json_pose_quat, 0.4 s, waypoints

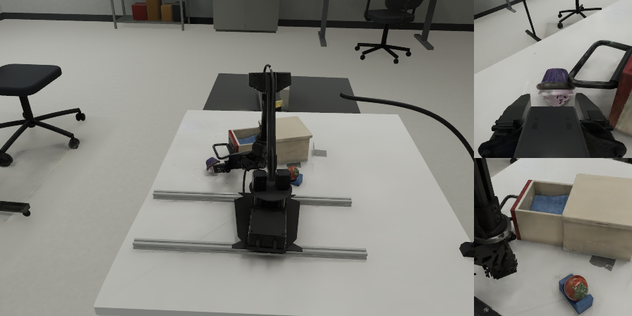R 192 157 39, 43 80 -41, 82 -53 -19, 50. Camera -868 -6 725, 85 9 -52, 11 -99 0
{"arm": {"position": [0.192, 0.157, 0.039], "rotation": [0.326, -0.762, -0.356, -0.432], "gripper": 0.050}}

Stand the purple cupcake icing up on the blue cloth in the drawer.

{"arm": {"position": [0.196, 0.154, 0.035], "rotation": [0.335, -0.750, -0.346, -0.453], "gripper": 0.051}}
